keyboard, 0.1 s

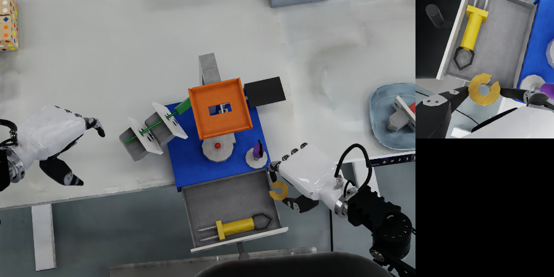R 133 1092 227, -46 88 -13, -48 -12 87, 35, tips -15 116 192, -16 178 201, -26 128 150, -48 134 144, -69 139 137. L -199 988 264, 60 77 -23, 36 0 93, 82, tips 57 105 193, 57 206 200, 60 136 146, 80 139 136, 101 145 128. Camera 1181, 0 96 29, 100 0 0

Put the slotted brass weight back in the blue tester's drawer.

R> a5 r1 s3 i1 q1 l1 x19 L> z3
